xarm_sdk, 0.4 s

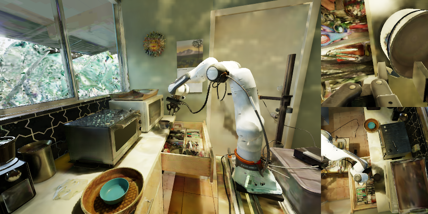R 554 -389 155, 27 -4 -96, 96 0 27, 31. Camera 202 768 495, 36 -91 -21, -93 -36 -4
arm.set_servo_cartesian([553.6, -389.1, 154.8, 164.2, 2.0, 89.2])
arm.set_gripper_position(302)

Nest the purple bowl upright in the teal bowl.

arm.set_servo_cartesian([566.1, -397.8, 129.8, 164.4, -0.2, 90.5])
arm.set_gripper_position(304)
